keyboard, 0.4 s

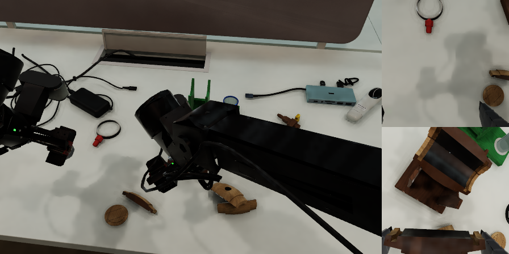R 7 503 391, 5 82 57, 87 -32 38, 80. L -255 460 388, 17 88 44, 94 -1 -35, 87. Camera 611, 0 73 69, 100 0 0

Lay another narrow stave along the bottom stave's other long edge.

R> a7 r11 w14 i6 e12 j10 x12
